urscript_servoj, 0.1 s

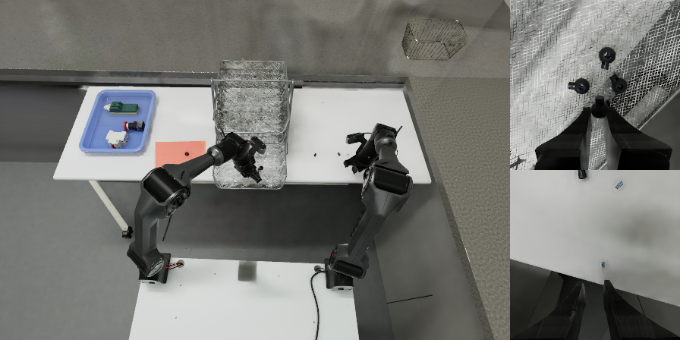R joints -18 114 -81 4 64 -39, 360 -400 52, -2 6 -100, 31 -95 -7, 17. L joints -40 115 -86 -4 56 10, 321 9 73, 10 -14 -99, -74 -67 2, 14. Camera -161 -27 978, 48 1 -88, 3 -100 0
servoj([-0.3094, 1.9953, -1.4131, 0.0767, 1.1124, -0.6749]) # right
rq_move(211) # right
servoj([-0.6984, 2.0060, -1.5001, -0.0707, 0.9777, 0.1678]) # left
rq_move(219) # left

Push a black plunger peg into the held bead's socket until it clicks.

servoj([-0.3082, 2.0230, -1.4252, 0.0237, 1.0502, -0.6399]) # right
rq_move(214) # right
servoj([-0.6945, 2.0151, -1.4738, -0.0355, 1.0264, 0.1737]) # left
rq_move(255) # left
